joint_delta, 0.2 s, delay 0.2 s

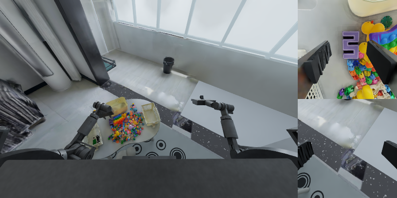R joints 108 -69 -71 -76 14 53 -9, 714 -493 223, 74 3 -67, 1 -100 -3, 96. L joints 63 89 -87 -65 12 85 -36, 583 422 107, 18 6 -98, 29 -96 0, 48. Torso joints 11. Base. Camera 62 -2 1029, 64 0 -77, 0 -100 0

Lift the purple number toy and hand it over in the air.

L496501496548501462489501 B500500500
